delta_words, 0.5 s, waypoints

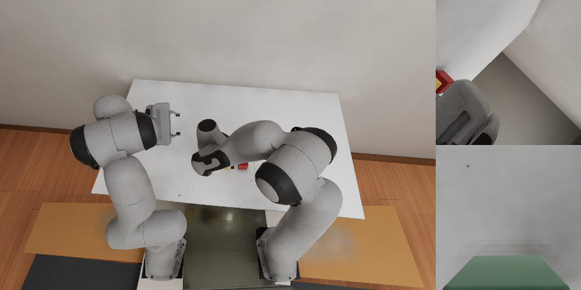R -33 1007 489, 0 100 -3, 1 3 100, 47. L -178 892 615, 100 0 -1, 1 -71 71, 77. Camera 1067, 1 87 49, 100 -1 0

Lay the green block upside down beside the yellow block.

R left 1 down 34 away 1 tipaway 2 close 11 L tipaway 0 open 1
